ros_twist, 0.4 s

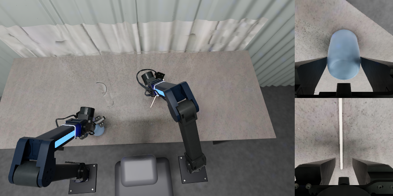R 445 -133 62, 37 -18 -91, 46 89 2, 34. L 225 238 96, 18 8 -98, -50 87 -2, 65. Camera 26 -46 994, 37 -3 -93, -8 -100 0

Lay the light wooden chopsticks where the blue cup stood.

right_twist: {linear: {x: 0.000, y: 0.000, z: 0.000}, angular: {x: 0.00, y: 0.00, z: 0.00}}
right_gripper: {position: 0.034}
left_twist: {linear: {x: 0.002, y: -0.001, z: 0.000}, angular: {x: -0.01, y: 0.00, z: 0.00}}
left_gripper: {position: 0.084}
